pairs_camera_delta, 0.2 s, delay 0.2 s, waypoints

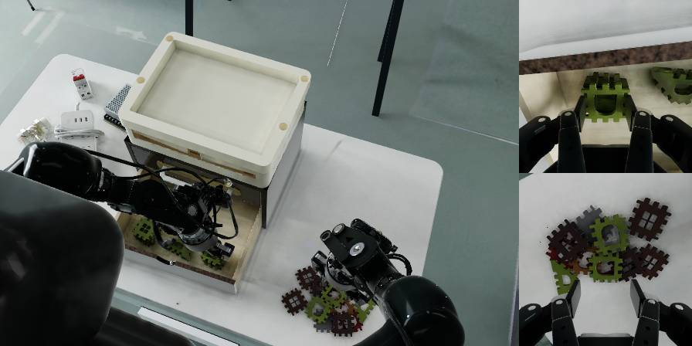R 172 252 1062, 4 47 88, -75 -57 33, 61. L -107 185 1116, 14 46 88, -89 -32 32, 47. Camera 1115, 0 -50 -86

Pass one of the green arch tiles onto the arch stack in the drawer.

R: position x=+0 y=+3 z=+3 rotation rx=-0.3 ry=-0.1 rz=+0.0 grip=-1 | L: position x=+0 y=+1 z=+0 rotation rx=-0.1 ry=+0.0 rz=+0.1 grip=+13
